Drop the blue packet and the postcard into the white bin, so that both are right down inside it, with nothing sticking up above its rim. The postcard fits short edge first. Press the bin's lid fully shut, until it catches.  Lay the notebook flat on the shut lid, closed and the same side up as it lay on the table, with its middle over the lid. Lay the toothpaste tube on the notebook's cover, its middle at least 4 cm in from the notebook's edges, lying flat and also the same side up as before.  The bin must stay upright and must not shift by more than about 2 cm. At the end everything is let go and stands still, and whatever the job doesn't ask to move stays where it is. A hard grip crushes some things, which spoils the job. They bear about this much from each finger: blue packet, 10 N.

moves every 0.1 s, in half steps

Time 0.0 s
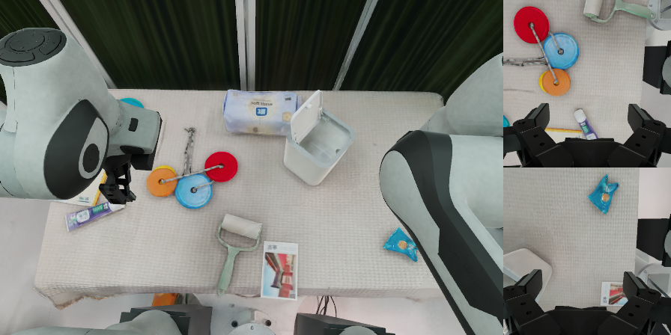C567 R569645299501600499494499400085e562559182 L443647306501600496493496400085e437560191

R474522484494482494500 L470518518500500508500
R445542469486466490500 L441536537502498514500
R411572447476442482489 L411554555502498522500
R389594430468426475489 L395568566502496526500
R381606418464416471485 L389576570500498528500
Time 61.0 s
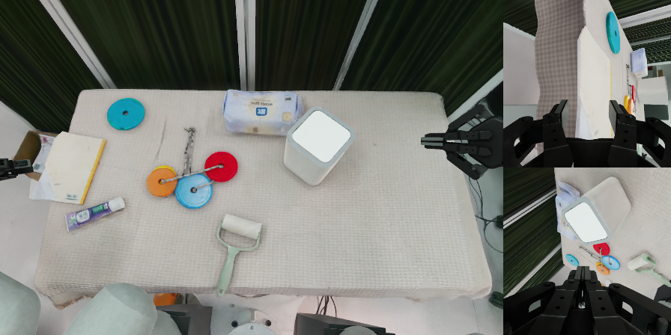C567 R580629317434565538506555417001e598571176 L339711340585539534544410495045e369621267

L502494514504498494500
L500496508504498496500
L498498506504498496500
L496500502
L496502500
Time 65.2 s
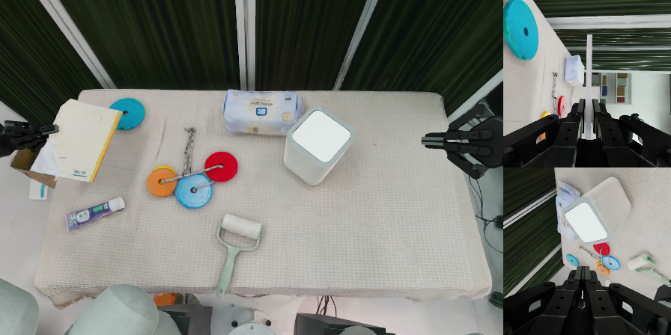C567 R580629317434565538506555417001e598571177 L373680352594509533509400502008e378600268

L522484488
L518486492
L514488494
L512490494
L510494494
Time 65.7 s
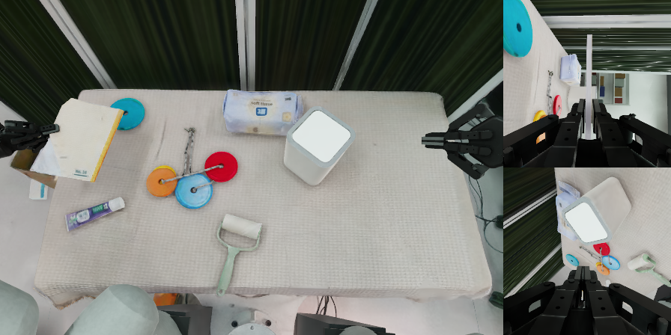C567 R580628317434565538506555417001e598571177 L375678350594508533507400502008e379596268

L506502496
L504506500
L500508502
L498506502
L498504502
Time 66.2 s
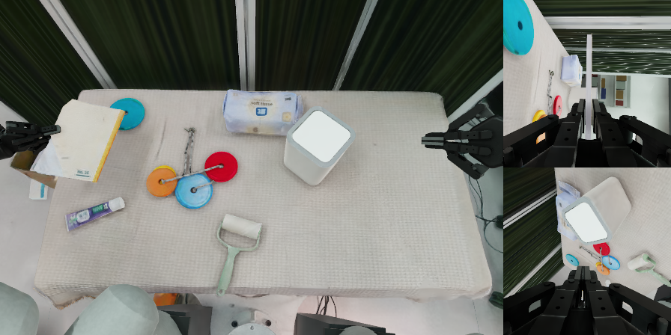C567 R580628317434565538506555417001e598571177 L376678350593509535508400504008e380594267

L498502502
L498502502
L530494508502504500492
L564488511502508498492
L618474518500512498492
L662464523500516500492
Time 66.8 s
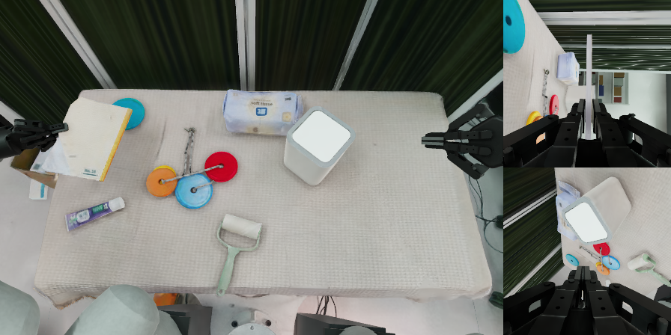C567 R580628317434565538506555417001e598571177 L384677352595507532506400502008e383592268

L690456525498518500492
L702450523498520502492
L702450517498518502492
L698454511500518502492
L694462507500516502492
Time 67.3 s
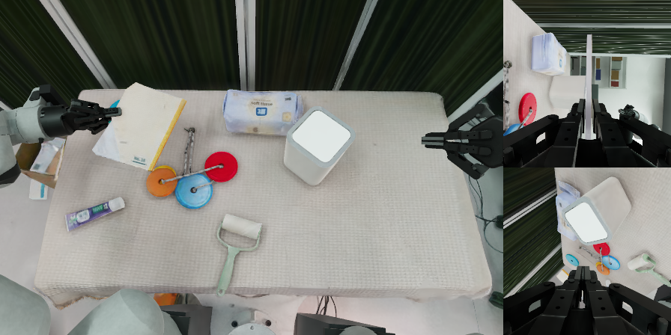C567 R580628317434565538506555417001e598571177 L417670357598505520505400501008e395582272

L690468505500516502492
L690476505500516502492
L690478505500516502492
L690484507500516502492
L690486507500516502492
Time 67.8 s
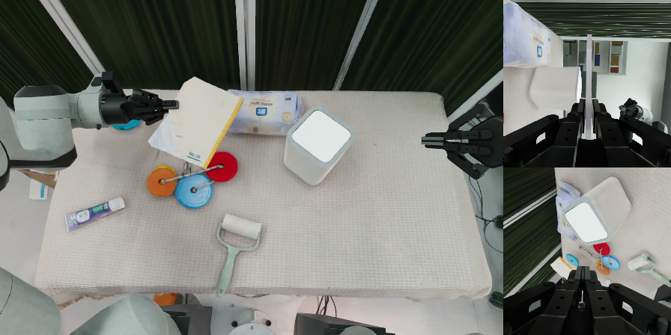C567 R580628317434565538506555417001e598571177 L453666360599504509504400501008e408575275

L690490507500518502492
L688492509502518500492
L688494511502518500492
L688496513500516500492
L684502515500516498492
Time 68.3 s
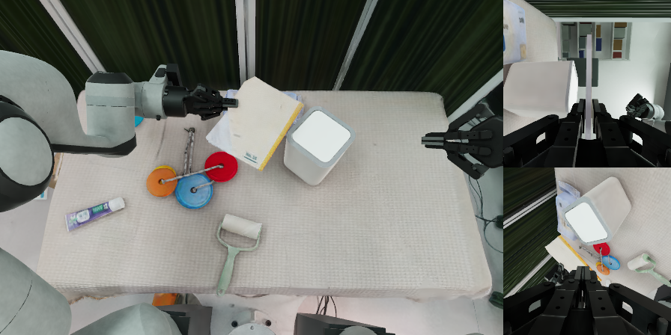C567 R580628317434565538506555417001e598571177 L493665360600505497505400499008e421575280

L684506519498516496492
L658522521498514496492
L636536526498510494492
L600550526496506494492
L576558525496502494492
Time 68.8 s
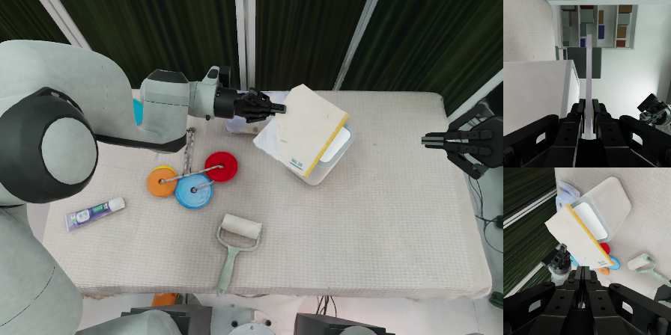C567 R580628317434565538506555417001e598571177 L520670359599506490506400499008e430579287

L552552525498500494492
L540540525500500494492
L528522526502500494492
L520510524
L516508522
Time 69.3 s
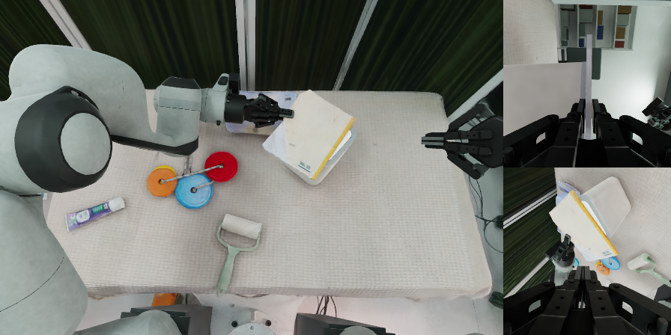C567 R580628317434565538506555417001e598571177 L525676359599504490504400501008e431585291

L514506518
L514506518
L514506518
L512506516
L508506512
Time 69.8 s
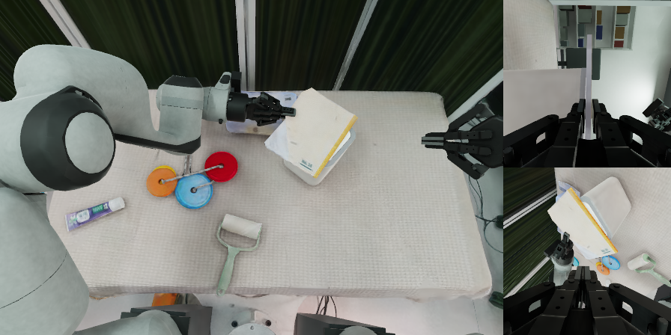C567 R580628317434565538506555417001e598571177 L526676361599504490504400500008e431586292

L504504508500500500524
L500502504500500500524
L498502500500500500523
L498496496500502500514
L498496494500502500505
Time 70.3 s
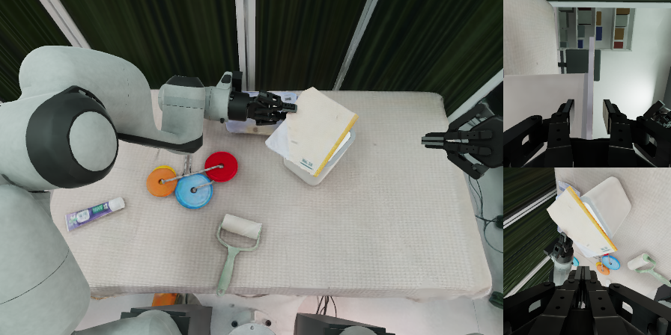C567 R580628317434565538506555417001e598571177 L527677362599503490503400500032e431588293

L498494494
L498496494
L498496494
L498496494
L498496494
L472494496
L446494501
L404490492506504506500
L368484482512506510500
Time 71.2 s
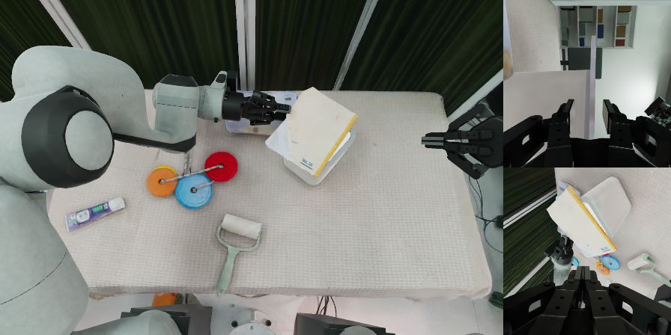C567 R580628317434565538506555417001e598571177 L521678362599505488505400498032e429586292

L337478453524512522506
L323472425532518529506
L318468401539522537500
L320466389543522541500
L322468383545522541507
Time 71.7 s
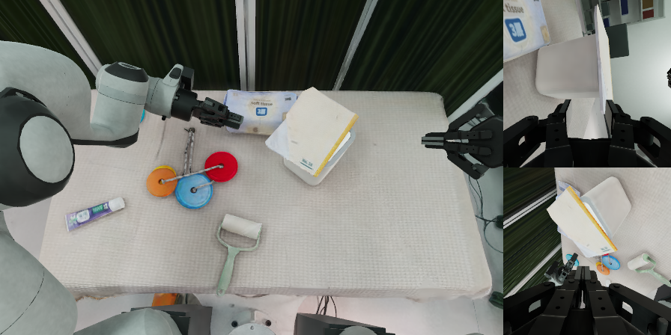C567 R580628317434565538506555417001e598571177 L488676353594528480522406475039e424574280

L324472381545522541507
L324480379545522541505
L324486381545522539500
L324494385547522539508
L326504389547522541508
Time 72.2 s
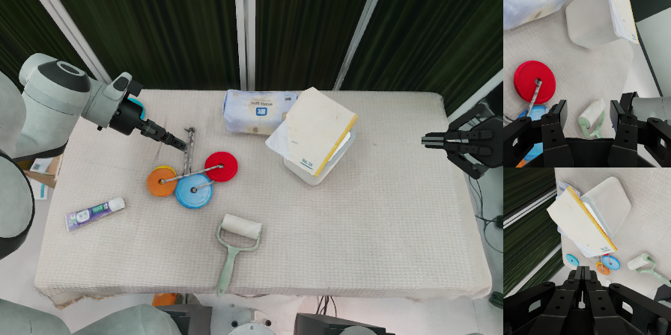C567 R580628317434565538506555417001e598571177 L454674335580556477537425445050e426561261

L326514393549522541505
L328522397549522543500
L330528399549522543507
L330532401549522543508
L332534401549524541507
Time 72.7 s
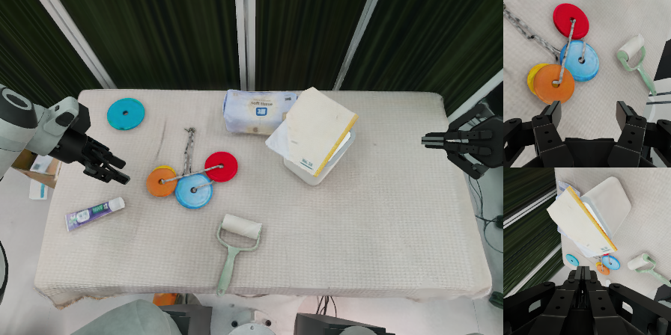C567 R580628317434565538506555417001e598571177 L423678321561578486543452423060e429555245

L332536403549524541500
L337548411549524541510
L343562420549524543510
L379570444541520535507
L413574463532518529500
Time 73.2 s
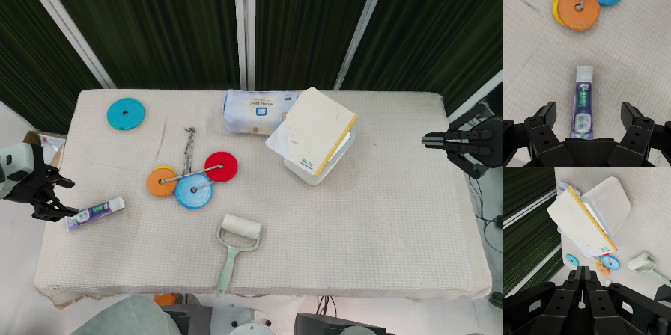C567 R580628317434565538506555417001e598571177 L391687307537593504538489408070e430553236

L456554481520510518500
L482536494512504510500
L496520498506500504500
L498510502
L500508502
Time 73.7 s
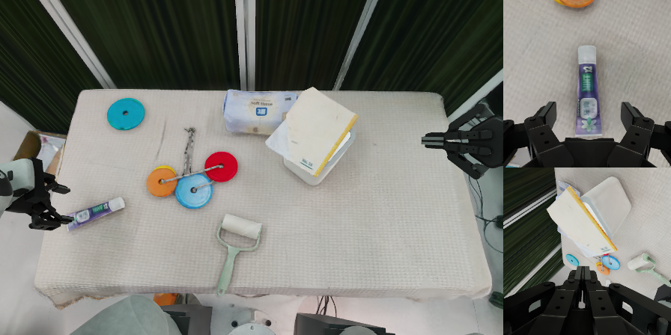C567 R580628317434565538506555417001e598571177 L385693305530595509533499406070e428553238

L502508502
L504508500
L504506498
L502504500
hold
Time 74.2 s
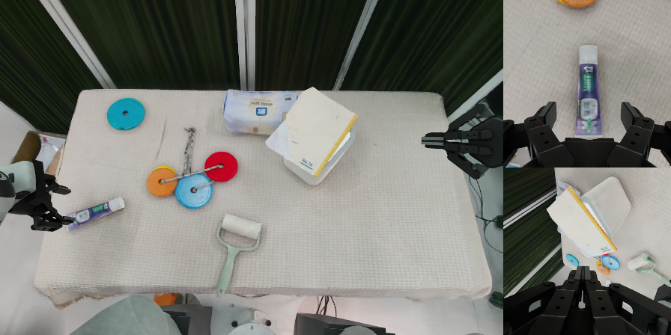C567 R580628317434565538506555417001e598571177 L386694305530595511534500406070e428553238

hold
hold
L508524504
L514550506
L522576508
L528594508498498498500
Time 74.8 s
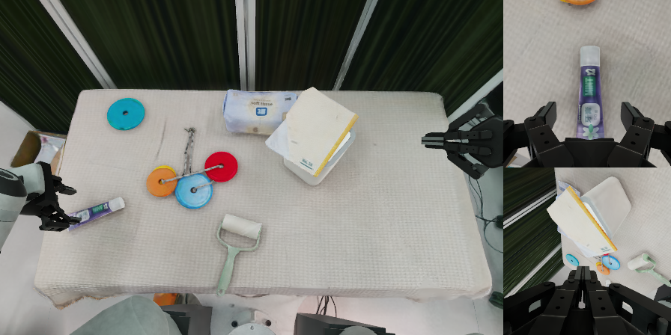C567 R580628317434565538506555417001e598571177 L387698306530595512535501406070e427554241

L524590506
L520582508
L514568508
L510558512
L504538514
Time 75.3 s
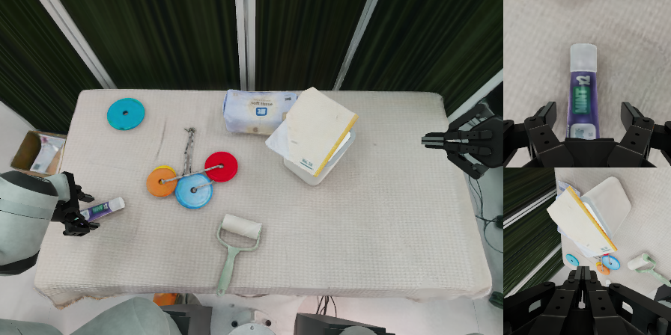C567 R580628317434565538506555417001e598571177 L392713305530595511536500407070e420558253

L498522516
L494508516
L494500516
L494498514502502500460
L496498512500502500460
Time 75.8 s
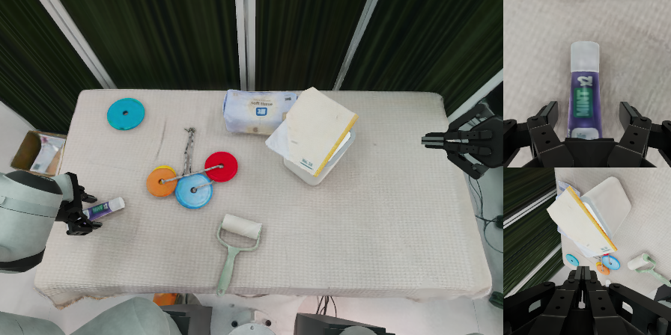C567 R580628317434565538506555417001e598571177 L392715306530595511535500406062e419560255

L496498510500500500460
L500500506500500500460
L500502502500500498460
L502502500498500498461
L502482498498500498465
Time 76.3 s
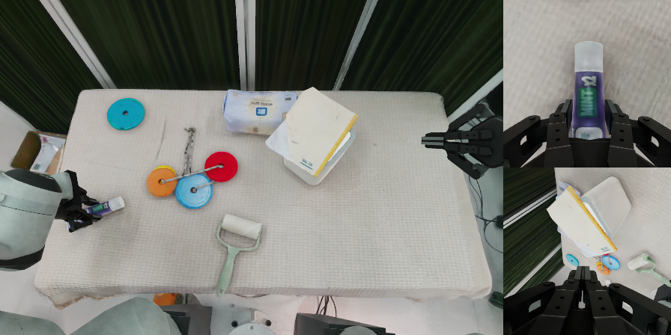C567 R580628317434565538506555417001e598571177 L392715307530595512535500406035e419560255

L502462498498500498465
L510430500498500498465
L518400502
L538368505
L558350507
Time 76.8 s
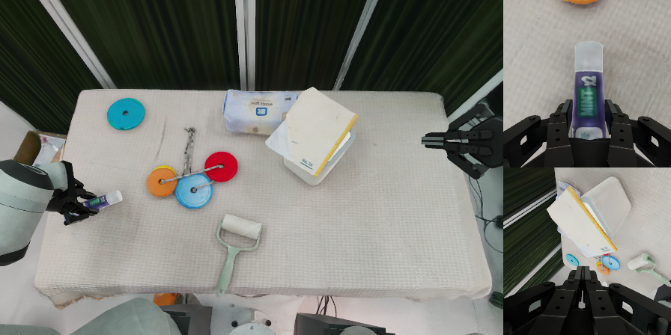C567 R580628317434565538506555417001e598571177 L393706311531595510534499406035e423557249

L564358499
L564376489
L548416479
L532450471
L518476470
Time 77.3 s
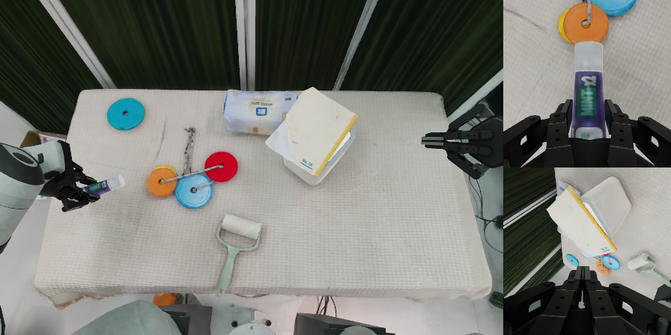C567 R580628317434565538506555417001e598571177 L401689313531594512534501406035e434552234

L512488472
L510490474
L508488478
L506486482
L504486486
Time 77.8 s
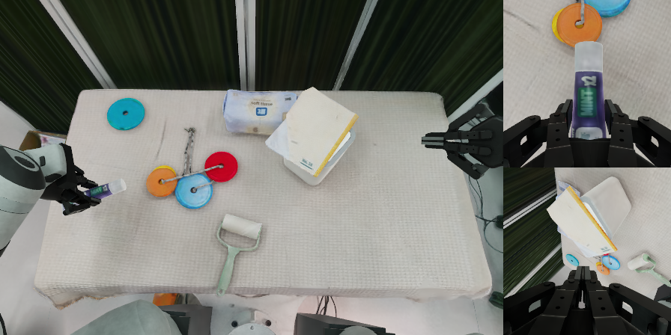C567 R580628317434565538506555417001e598571177 L402689311531595510535499406035e435552232

L502490492
L500494494
hold
L496504500
L496504502
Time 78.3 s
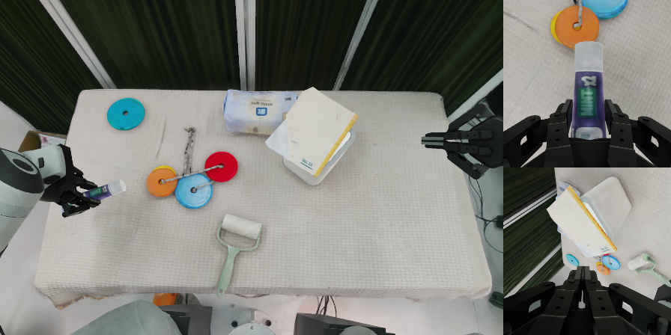C567 R580628317434565538506555417001e598571177 L402687310530595511535500406035e437552229

L496504502
L496504502
L496504502
L496504502
L498504504
L498504504
L498504504
L498504504
L498502506
L498500506
L498500504
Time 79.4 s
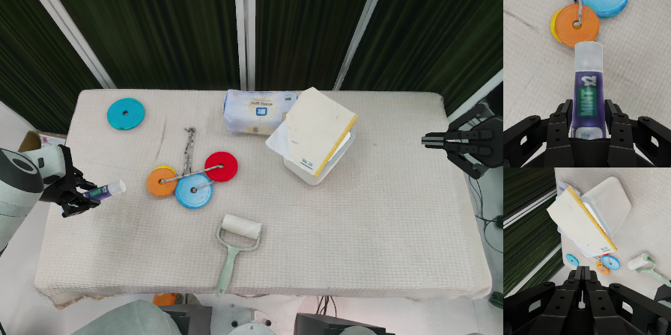C567 R580628317434565538506555417001e598571177 L402688310531595510535499406035e436552230

hold
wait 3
L532484509
L562468519502496500490
L611442532502494500490
L653418544502490500490
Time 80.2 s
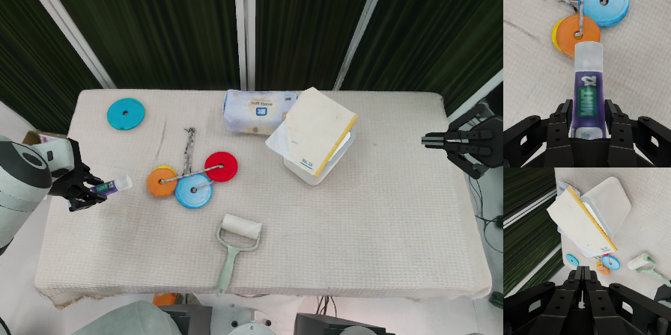C567 R580628317434565538506555417001e598571177 L409685314530595510534498406035e439552228

L681400545502488500490
L691394541504486500490
L691400535504484500490
L687408533504484500490
L687422535502484498490
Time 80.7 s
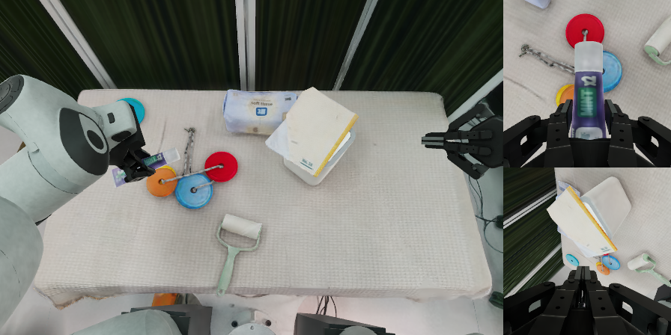C567 R580628317434565538506555417001e598571177 L439670323529595511538500407035e448553216

L689430541502484498490
L691442545502484496490
L693450551500484496490
L693460555500484496490
L693472563500484496490
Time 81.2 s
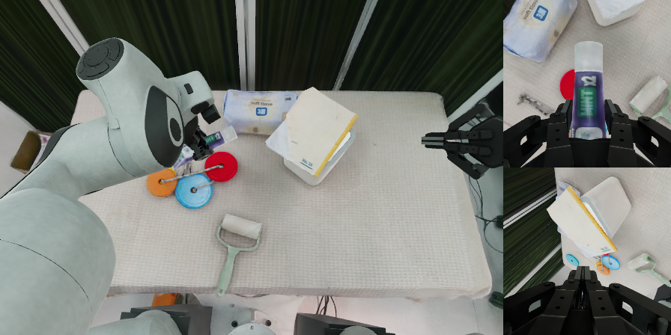C567 R580628317434565538506555417001e598571177 L477659332527595514543501410035e452554215

L695484571502484494490
L695492575500486496490
L695498577500486496490
L699500579498486494490
L701500579498486492490
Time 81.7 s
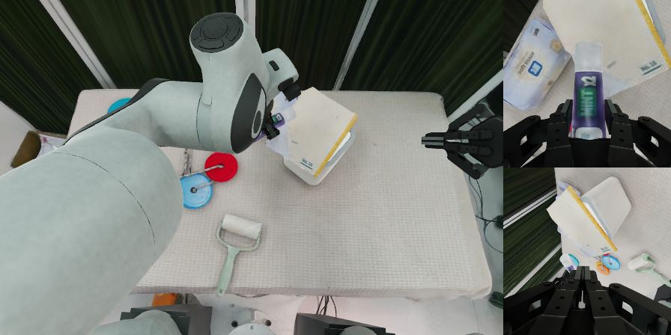C567 R580628317434565538506555417001e598571177 L508656341524596516548502412035e452553229

L701502581498486490490
L685518573498486490490
L673534563498488488490
L635558542496490488490
L600576526496492490490
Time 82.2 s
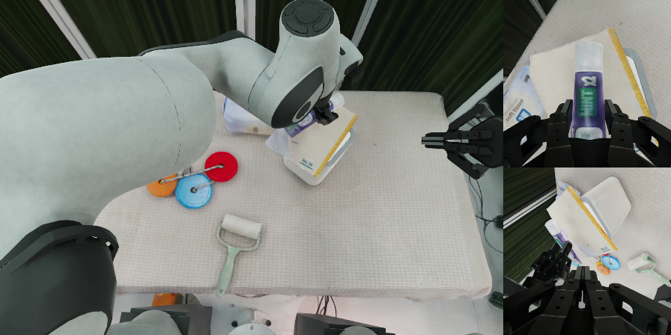C567 R580628317434565538506555417001e598571177 L537658351524595518552503415035e450558257

L562572515498494492490
L538558511500494494490
L526542508500494494490
L520530506502494496490
L518516504504496496490
